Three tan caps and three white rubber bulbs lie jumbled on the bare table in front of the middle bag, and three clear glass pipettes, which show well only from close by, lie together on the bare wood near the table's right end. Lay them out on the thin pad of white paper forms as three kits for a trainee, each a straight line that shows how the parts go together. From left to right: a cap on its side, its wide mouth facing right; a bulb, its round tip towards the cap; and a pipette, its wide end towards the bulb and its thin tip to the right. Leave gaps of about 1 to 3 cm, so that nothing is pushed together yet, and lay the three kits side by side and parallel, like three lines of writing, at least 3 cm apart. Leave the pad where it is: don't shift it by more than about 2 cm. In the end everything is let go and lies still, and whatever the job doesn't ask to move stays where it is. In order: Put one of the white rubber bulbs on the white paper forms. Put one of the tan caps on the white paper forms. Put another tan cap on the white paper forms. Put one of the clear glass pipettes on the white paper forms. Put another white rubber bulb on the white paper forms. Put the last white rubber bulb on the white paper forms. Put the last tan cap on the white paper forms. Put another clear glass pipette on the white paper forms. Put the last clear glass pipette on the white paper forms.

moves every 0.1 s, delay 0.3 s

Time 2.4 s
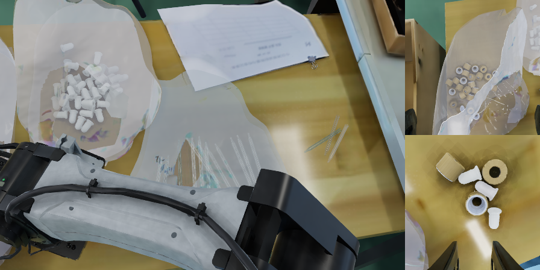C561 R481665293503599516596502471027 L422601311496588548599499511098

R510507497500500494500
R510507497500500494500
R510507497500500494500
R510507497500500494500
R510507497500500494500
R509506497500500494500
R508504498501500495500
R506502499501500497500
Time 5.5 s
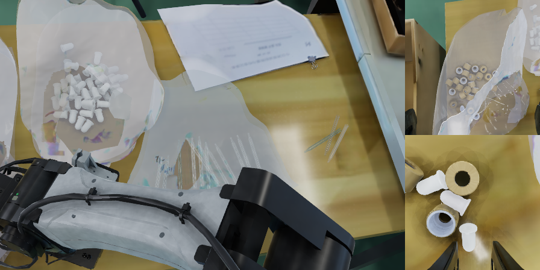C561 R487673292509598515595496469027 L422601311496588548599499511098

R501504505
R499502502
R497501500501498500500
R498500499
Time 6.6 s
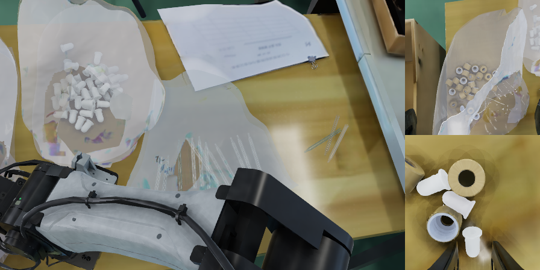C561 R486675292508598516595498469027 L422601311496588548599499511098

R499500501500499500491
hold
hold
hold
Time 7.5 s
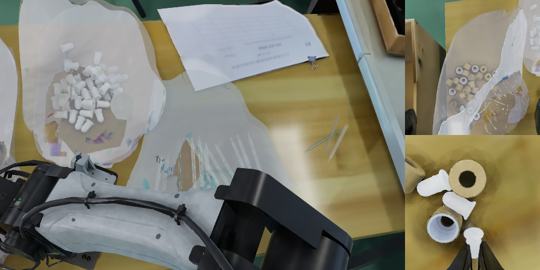C561 R486674292508598516595497470009 L422601311496588548599499511098

R533463516500504499500
R542473527502508500500
R544477534505511502500
R551482542507514504500
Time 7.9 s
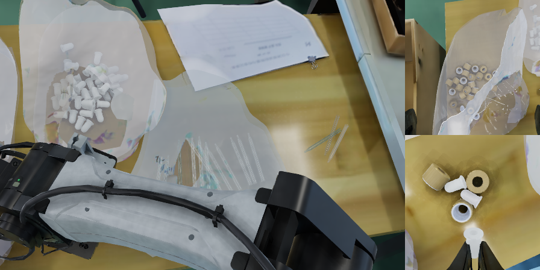C561 R486663295505598517595500470009 L422601311496588548599499511098

R556484550509517505500
R557486560511519507500
R554487568512519508500
R546490575512519509500
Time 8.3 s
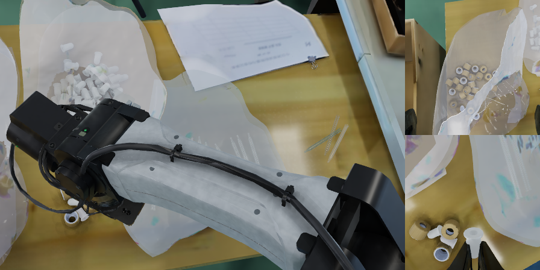C561 R501658307507598520590502457009 L422601311496588548599499511098

R539493580512518511500
R534494584512517511500
R531495589513517512500
R529494590514518514500
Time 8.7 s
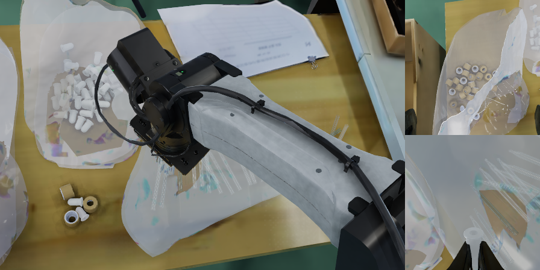C561 R521656328508596526576511436009 L422601311496588548599499511098

R528493590514519515500
R527492590515519515500
R527493590515520515500
R525495582512519515500
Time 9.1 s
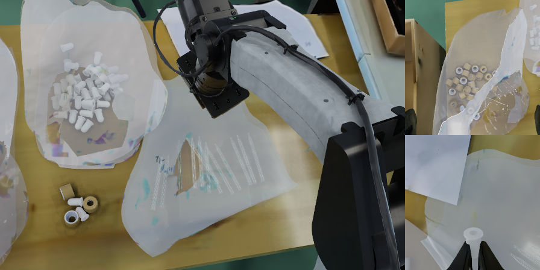C561 R534658355508594533559523422009 L422601311496588548599499511098

R524498574510518515500
R518501564508515513500
R513504555506512512500
R505509544504508509500
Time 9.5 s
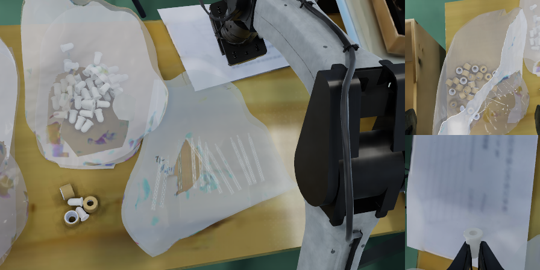C561 R544658383506590542539537416009 L422601311496588548599499511098

R500512536502505508500
R491513524501503505500
R484511516501501503500
R486508507
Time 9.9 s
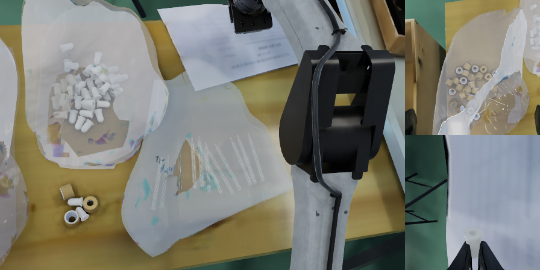C561 R550662402505588547525545414009 L422601311496588548599499511098

R489504505
R494499505502501502500
R499498506503502502500
R500497506503502502500
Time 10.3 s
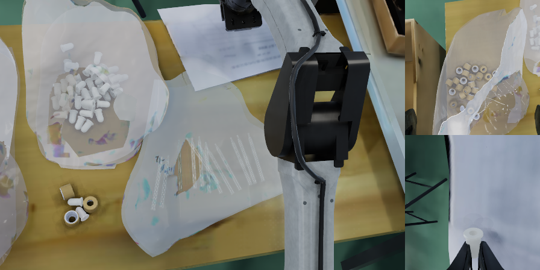C561 R546667406505589546525544414009 L422601311496588548599499511098

R500497506503502502500
R500497506503502502500
R500497506503502502500
R500497506503502502500
R500497506503501502500
R500497505502501502500
R500498504
R500498503
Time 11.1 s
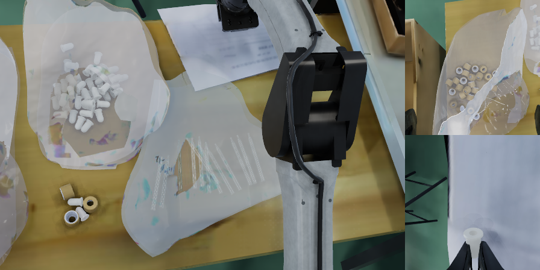C561 R545667406504588547524544414009 L422601311496588548599499511098

R500498503
R500497503
R500497503
R500497503
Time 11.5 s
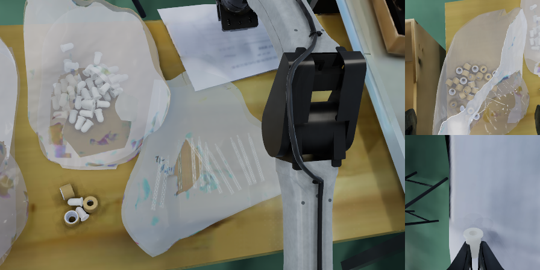C561 R545668406504588547523545414009 L422601311496588548599499511098

R500497503
R500496503
R501497503
R500497503
R500498502
R499499502
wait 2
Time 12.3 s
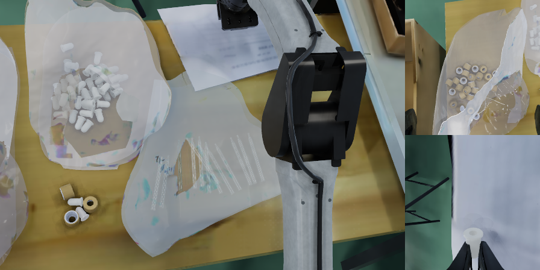C561 R545667407504588548523546414009 L422601311496588548599499511098

R499501496498500501500
R498503493495500501500
R498503492495500501500
R499506493496500501500
R499509493496500501500
R499512494497500501500
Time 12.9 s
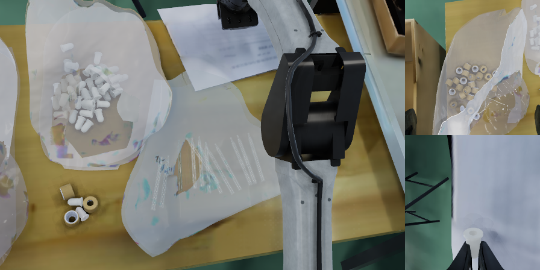C561 R545667407504588547523545414009 L422601311496588548599499511098

R499515494497500501500
R499516495497500500500
R499511496
R498507498
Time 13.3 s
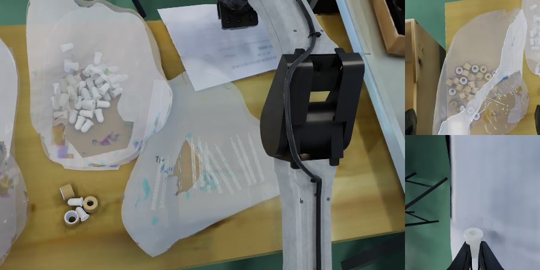C561 R545668406504589546522544413009 L422601311496588548599499511098

R499506498
R499506497
R499506497
R498506497
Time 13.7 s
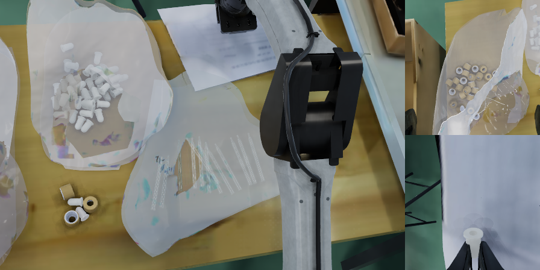C561 R545670406504589545522543412009 L422601311496588548599499511098

R499506497
R499506497
R499506497
R499506497
R499506497
R499506497
R498506497
R499506497
R499506497
R499506497
R499506497
R499506497
R498506497
R499506497
R499506497
R499506497
R499506497
R499506497
R498506497
R499506497
R499505497
R499504497
R499504497
R498503498
R498501499
R498501499
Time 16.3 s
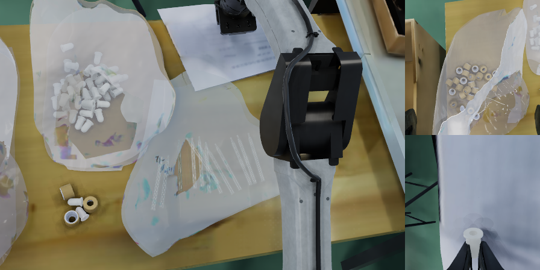C561 R546670405505590544522542412009 L422601311496588548599499511098

R498501499
R498501499500499501510
R498501499500499501510
R498501499499499501506
R498499499
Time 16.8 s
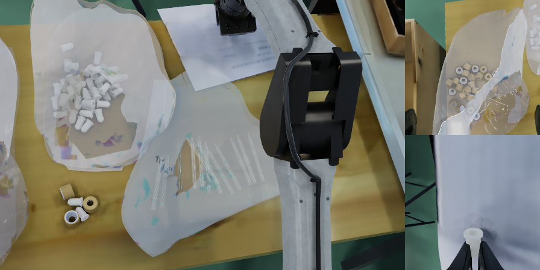C561 R546671405505590544522542412010 L422601311496588548599499511098

R498499499
R498498499
R500485496
R502473493500499500500
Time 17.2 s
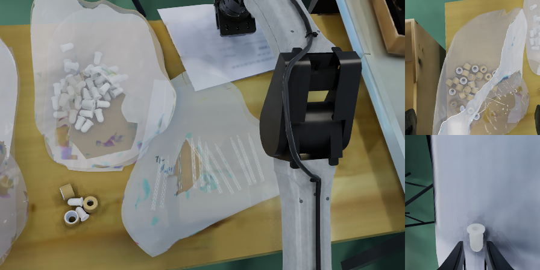C561 R546672405505590544522542412018 L422601311496588548599499511098

R503460493502499501500
R504447495504499501500
R500443491506498501500
R495445485506497501500
R491453473504491501500
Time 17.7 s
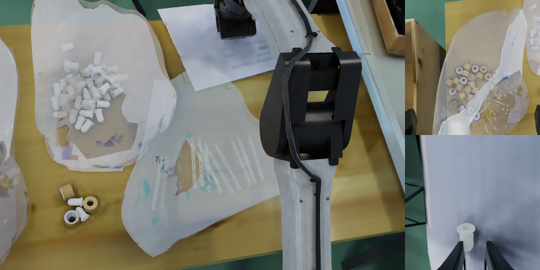C561 R546672403505591541522539411018 L422601311496588548599499511098

R489461466502486501500
R491468459500474499500
R494470456499464497500
R492472453500455497512
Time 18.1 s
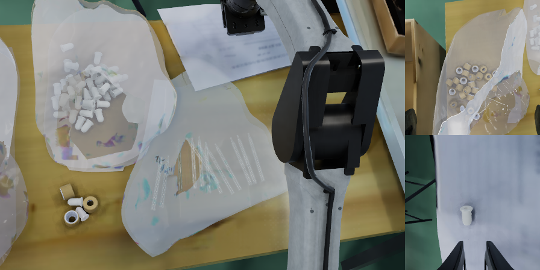C561 R547662397504591541524539411018 L422601311496588548599499511098

R488473453501449497512
R487476452503446497506
R485478451505444498500
R483481446505443500500
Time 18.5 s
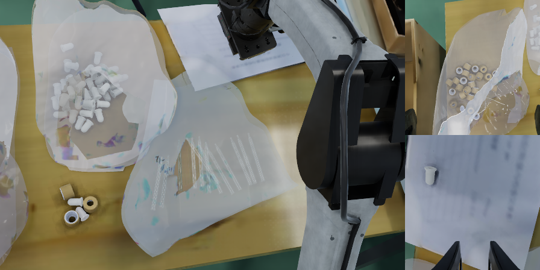C561 R545660380494594534552532421026 L422601311496588548599499511098

R483482444506442501500
R480483444509442503500
R478484444510442504500
R470484444513442506500
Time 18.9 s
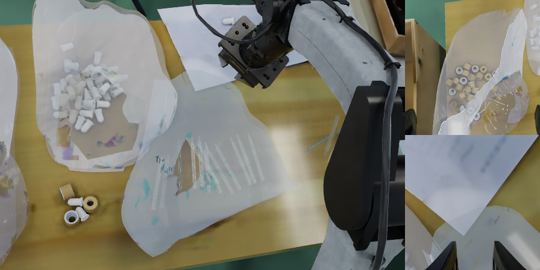C561 R542658363481595526585529455029 L422601311496588548599499511098

R464484446516442508500
R461485449519443509500
R458484453522443511500
R454485457524444513500
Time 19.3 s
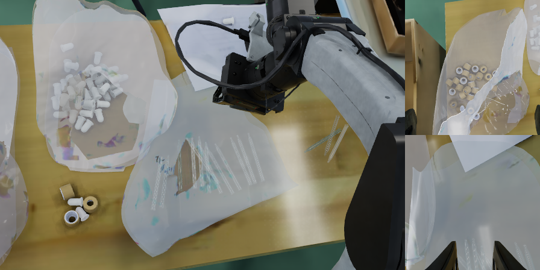C561 R538657346468593517595532505029 L422601311496588548599499511098

R453486458526446514500
R450486461527448516500
R447486463528449517500
R445486468530451519500
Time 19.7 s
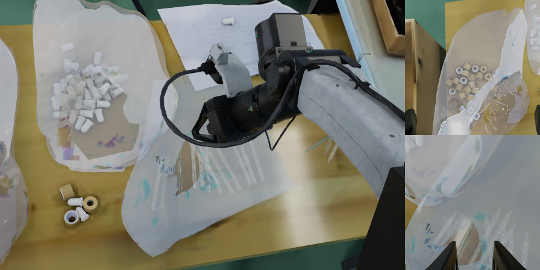C561 R528657330454588510576534556029 L422601311496588548599499511098

R444487470531453521500
R445492471530457521500
R446497472528461521500
R451501477522472517500
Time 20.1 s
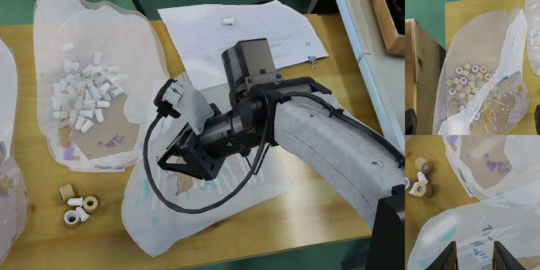C561 R514659318441580501536525590029 L422601311496588548599499511098

R456504482517481513500
R466506489511489510500
R475506494507494508500
R485501498503498506500
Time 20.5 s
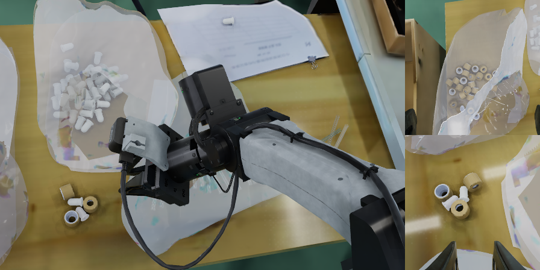C561 R500662308431572495499506600029 L422601311496588548599499511098

R491497499502499505500
R495494499501499504500
R497495497500499503500
R498496495499499503500
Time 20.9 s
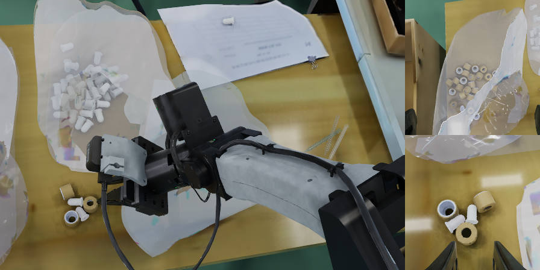C561 R494666306428569495492499600029 L422601311496588548599499511098

R498497494
R498497494
R498497494
R498496494
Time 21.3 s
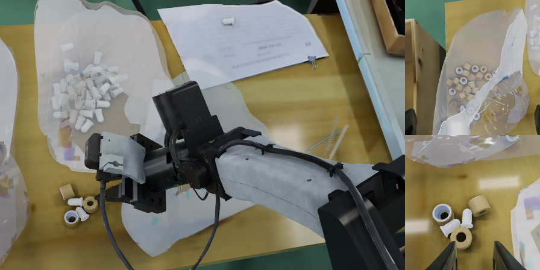C561 R493665307427568497493497600029 L422601311496588548599499511098

R498497494
R498497493498499502500
R498497493
R499497493
R499497493
R499497493
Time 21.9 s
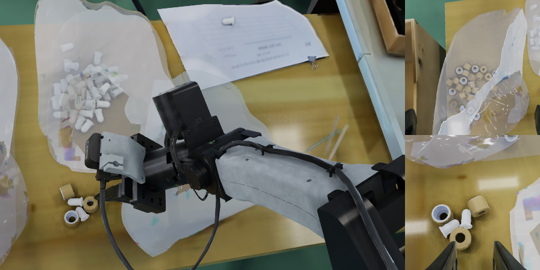C561 R493665307426568497493497600029 L422601311496588548599499511098

R499497493
R499497493
R499497493
R499497493498498502500
R498496494
R498495495
R498495495
R498495495
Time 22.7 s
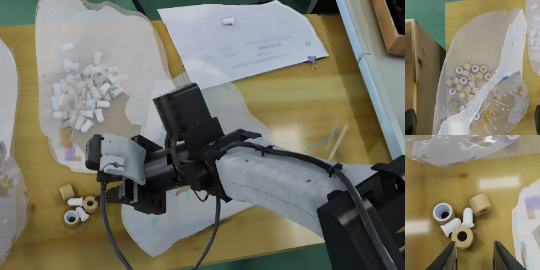C561 R493666307427568497494498600029 L422601311496588548599499511098

R498495495
R498495495
R496499494
R495502494
R495504494
R495504497
R495505500
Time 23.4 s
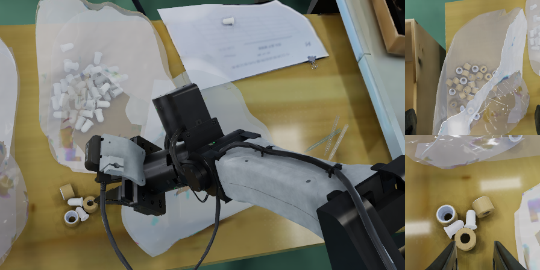C561 R493665306426567495492499600029 L422601311496588548599499511098

R495507502
R496509502
R498508502
R499505503
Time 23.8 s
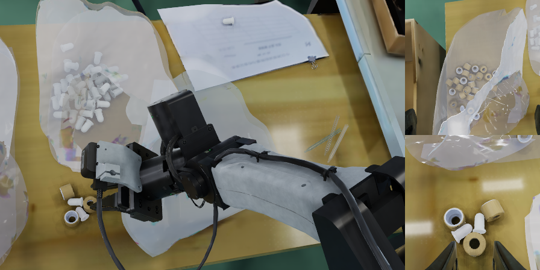C561 R491666304426567494491499600029 L422601311496588548599499511098

R499503503
R499503503
R499503502
R499503502
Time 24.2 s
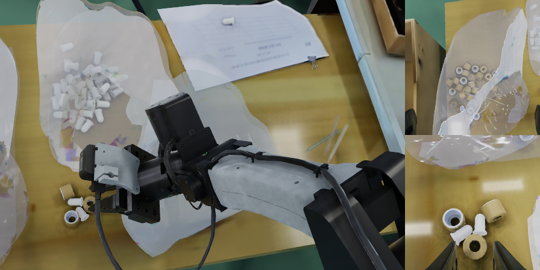C561 R491668304425566494491499600029 L422601311496588548599499511098

R500504502
R500504502
R500504502
R500504502
R500504502
R500503502
R500502501
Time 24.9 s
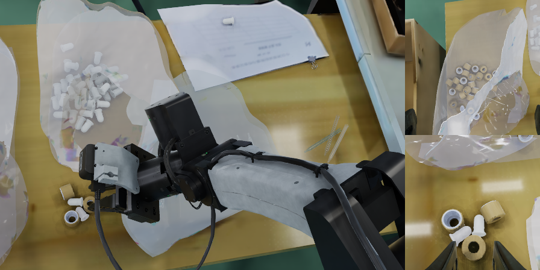C561 R491668304425566494491499600029 L422601311496588548599499511098

hold
hold
R499504501
R498507502
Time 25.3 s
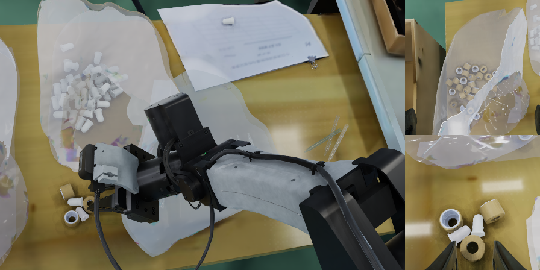C561 R491668304425566494491499600029 L422601311496588548599499511098

R498510502
R498509501
R498507501
R497507502
